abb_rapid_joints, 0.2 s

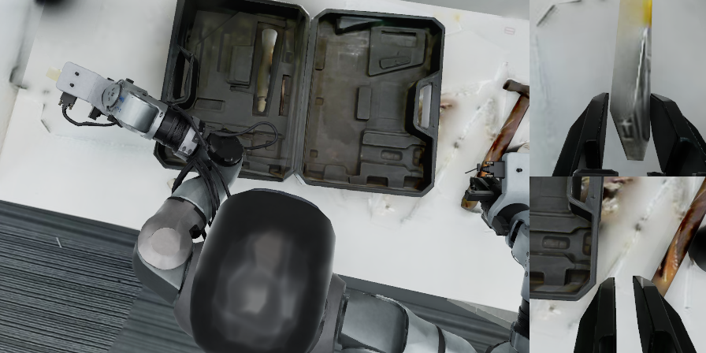R joints 12 -85 -44 -15 82 70 16, 245 -300 149, 54 13 -83, 22 -98 -1, 11. L joints -73 1 77 -16 43 71 13, 232 393 59, 13 65 -75, 99 -14 5, 29. Camera 95 22 797, 10 3 -99, 27 -96 -1
T_ROB_R: MoveAbsJ [12.4,-84.8,-43.7,-15.4,81.6,70.2,15.6], vmax, fine, tool0;
T_ROB_R: g_MoveTo 11.1;
T_ROB_L: MoveAbsJ [-73.0,0.7,77.2,-16.0,43.2,71.1,13.2], vmax, fine, tool0;
T_ROB_L: g_MoveTo 28.7;

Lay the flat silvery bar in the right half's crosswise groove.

T_ROB_R: g_MoveTo 10.2;
T_ROB_L: MoveAbsJ [-71.6,1.9,71.9,-12.1,43.0,70.9,8.6], vmax, fine, tool0;
T_ROB_L: g_MoveTo 0.0;
